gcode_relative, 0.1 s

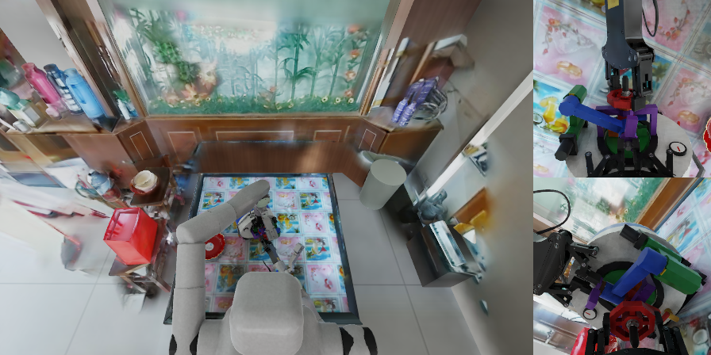R 455 21 110, 89 45 -2, 23 -48 -85, 51. L 498 43 174, 0 -2 -100, -44 90 -1, 9. Camera -72 14 1237, 64 0 -77, 2 -100 1

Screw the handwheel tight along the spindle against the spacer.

T1 G91 G1 X0.0 Y0.0 Z0.0 A0.4 B0.2 C0.0 S10.4
T2 G91 G1 X0.0 Y0.0 Z0.0 A0.0 B0.0 C0.0 S0.0
